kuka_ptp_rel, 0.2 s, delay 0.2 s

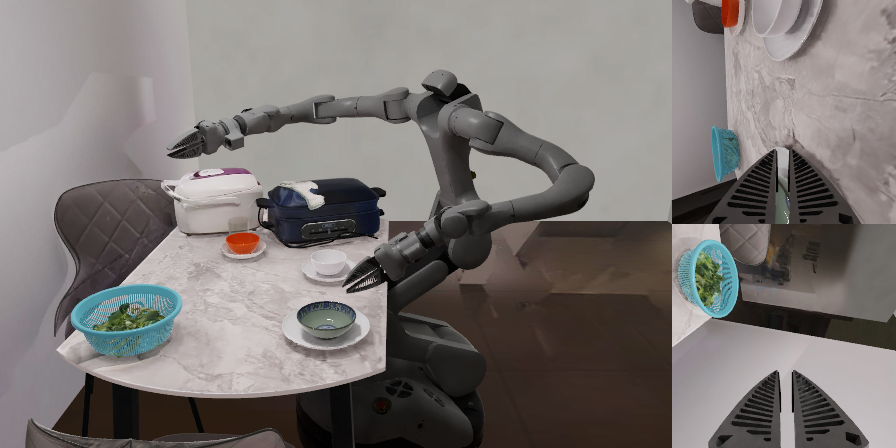R joints 9 -54 -80 -91 -16 -4 9, 829 -80 410, 85 51 -12, 1 21 98, 15. L joints 135 51 -35 -137 37 -4 -25, 421 286 77, 76 -30 -58, -53 22 -82, 15. Camera 964 1688 810, -32 -88 -34, -94 34 0

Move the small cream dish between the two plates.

R: GRIP(16.3)
L: PTP_REL {A1 -4.20, A2 3.66, A3 4.20, A4 -1.66, A5 -0.44, A6 3.79, A7 -2.33}
L: GRIP(16.4)
